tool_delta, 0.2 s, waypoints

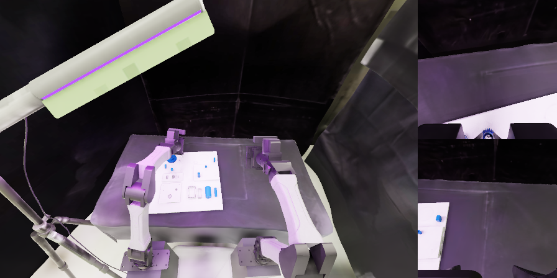R 231 657 445, -2 66 75, 100 1 2, 74. L -170 811 634, 12 69 71, 98 0 -17, 12. Camera 882, 1 74 68, 100 -1 0

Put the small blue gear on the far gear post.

R500500500 L486500514500495500494
